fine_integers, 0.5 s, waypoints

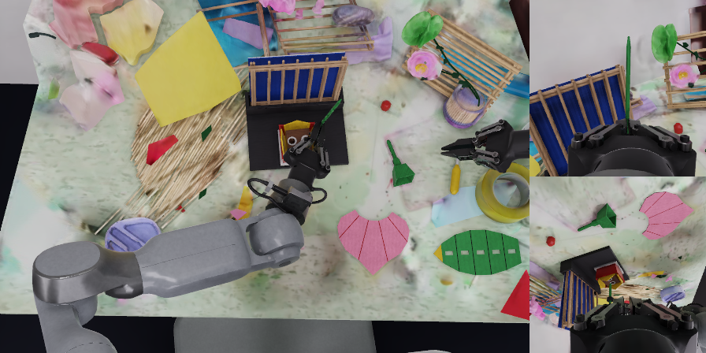R 455 -336 246, 21 74 -64, -93 36 11, 10. L 563 -126 163, 86 -42 -30, -49 -85 -20, 4. Camera 124 37 1326, 28 -3 -96, -11 -99 0
45457,-33626,24634,-12907,19935,7392,1024,56313,-12592,16290,22845,-7891,17684,448

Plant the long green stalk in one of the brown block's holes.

45454,-33629,24625,-12904,19934,7390,975,56857,-12486,15111,22792,-8228,17824,0
